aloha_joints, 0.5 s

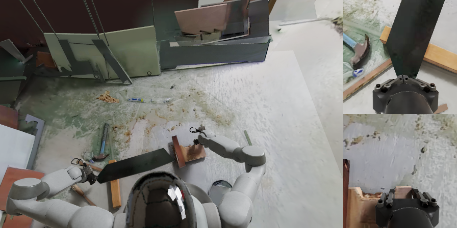R joints -8 56 -68 60 99 -32 21, 503 -240 27, 23 4 -97, 20 -98 0, 43. L joints -2 -22 100 -76 -48 6 17, 287 461 60, 10 -15 -98, -85 -53 0, 0. Camera 35 -21 1541, 42 -2 -91, -6 -100 -1
[-0.038, -0.383, 1.740, -1.333, -0.836, 0.108, 0.300, 0.00, -0.145, 0.973, -1.187, 1.053, 1.736, -0.554, 0.364, 0.45]

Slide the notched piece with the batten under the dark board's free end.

[-0.033, -0.386, 1.742, -1.332, -0.835, 0.109, 0.298, 0.00, -0.138, 1.055, -1.231, 1.104, 1.840, -0.499, 0.499, 0.00]
